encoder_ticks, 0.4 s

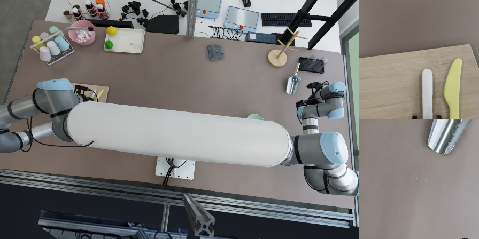R joints 89 -104 102 -86 137 -8, 401 -797 196, 1 5 -100, 20 -98 -5, 87. L joints -36 -64 -93 -167 -93 -59, 351 676 46, 42 -7 -91, -15 -99 0, 27. Camera -177 -19 1624, 27 2 -96, 11 -99 1
3061,870,3205,1071,3612,1954,87,1643,1318,993,150,994,1374,27

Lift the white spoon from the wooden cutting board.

3061,870,3205,1071,3612,1954,87,1644,1311,1003,149,994,1374,27
